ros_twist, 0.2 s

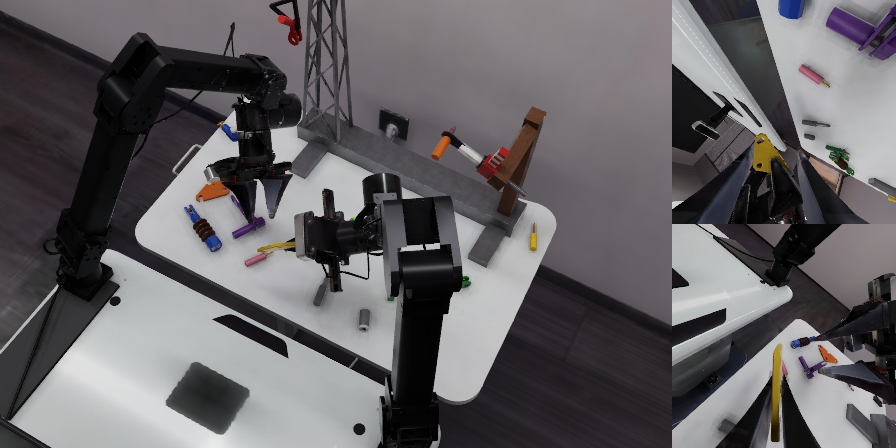R 199 8 140, -32 84 -44, 75 50 43, 6. L 231 91 140, -59 -40 -70, 81 -25 -54, 50. Camera -399 -397 1233, 51 27 -82, 48 -88 0

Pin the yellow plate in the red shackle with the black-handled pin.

right_twist: {linear: {x: 0.115, y: 0.062, z: 0.065}, angular: {x: -0.04, y: 0.16, z: -0.27}}
right_gripper: {position: 0.000}
left_twist: {linear: {x: 0.035, y: 0.054, z: -0.034}, angular: {x: -0.10, y: -0.50, z: -0.35}}
left_gripper: {position: 0.030}
